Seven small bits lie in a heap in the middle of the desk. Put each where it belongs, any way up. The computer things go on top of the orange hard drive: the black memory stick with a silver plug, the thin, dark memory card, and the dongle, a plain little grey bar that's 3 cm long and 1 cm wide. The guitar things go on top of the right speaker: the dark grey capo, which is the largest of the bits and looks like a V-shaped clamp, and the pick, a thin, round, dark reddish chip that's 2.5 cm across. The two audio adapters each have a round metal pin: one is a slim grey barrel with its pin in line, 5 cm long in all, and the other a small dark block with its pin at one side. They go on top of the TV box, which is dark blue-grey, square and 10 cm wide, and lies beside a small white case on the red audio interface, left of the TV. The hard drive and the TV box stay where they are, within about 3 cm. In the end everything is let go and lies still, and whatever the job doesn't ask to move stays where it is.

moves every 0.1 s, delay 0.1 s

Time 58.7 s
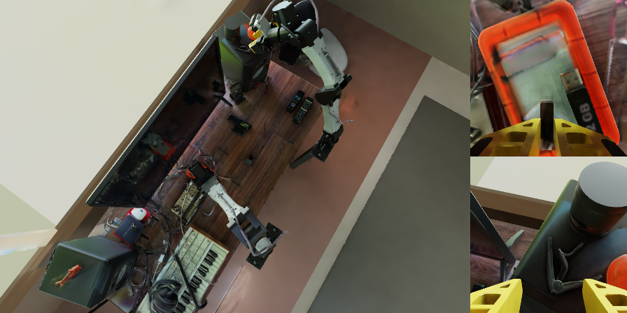C578 R520723417427563527533496594042 L463807288475593526574501567008

L501504500
hold
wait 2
L500500500500500500517
L500499500500500500517
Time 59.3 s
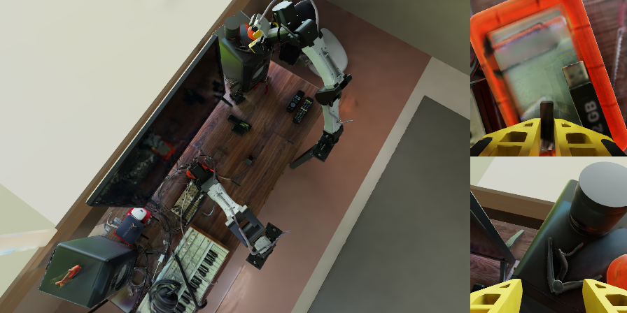C578 R520723417427563527533496594042 L463808287475593526574501567009

L500499500500500500513
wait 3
L498490502502500502500
L497481503504500504500
L496473504505500505500
L495466505507500506500
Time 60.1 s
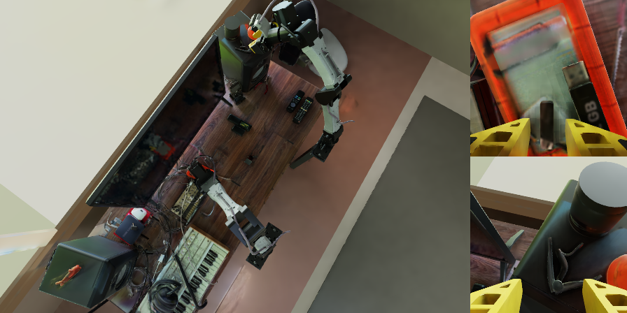C578 R520723417427563527533496594042 L463807287475593526574501567023

L495460506508500507500
L495459505508500507500
L507467508504507506500
L519474511501514504500
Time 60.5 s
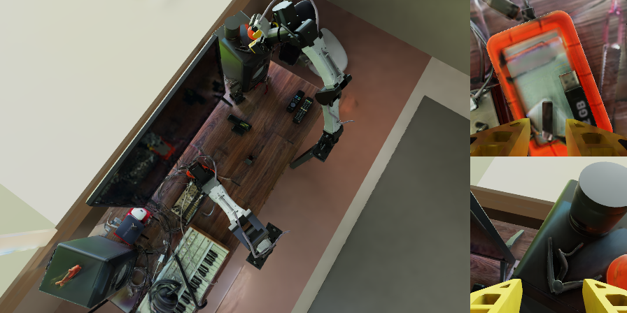C578 R520723417427563527533496594042 L462801289472591531574501567023

L530478514498521503506
L538479520498527503506
L540477523499529504507
L538476523500530504500
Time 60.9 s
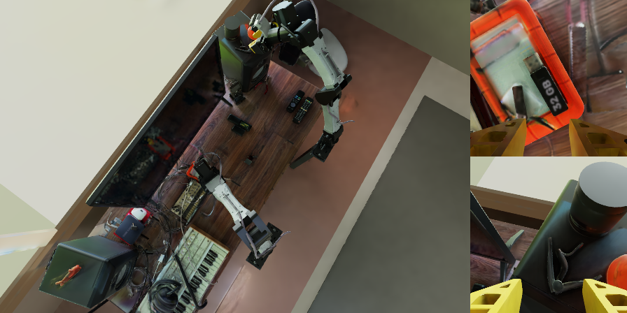C578 R520723417427563527533496594042 L473799291480593530586502550031

L538477522501530504505
L537477523502531504500
L537477525503531504505
L537478525504531504500
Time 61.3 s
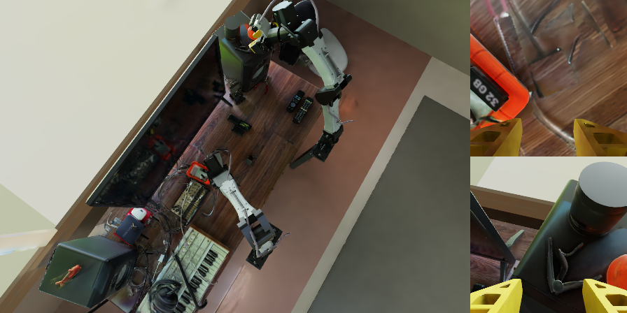C578 R520723417427563527533496594042 L484800294489595530596503527036

L537480526505531504505
L538483524505531504500
L539486524506531503505
L539489523506531503500
